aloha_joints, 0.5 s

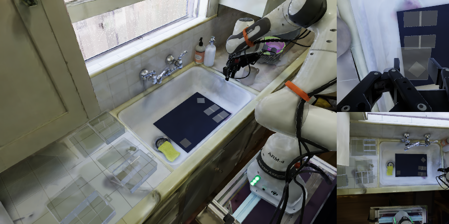R joints -72 35 33 -113 -28 141 -16, 470 -389 87, 1 1 -100, 10 99 1, 46. Camera -49 565 868, 51 -46 -73, -67 -74 0
[-1.254, 0.610, 0.579, -1.968, -0.485, 2.456, -0.285, 0.52]

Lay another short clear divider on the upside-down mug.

[-1.330, 0.592, 0.580, -1.856, -0.421, 2.341, -0.366, 0.06]
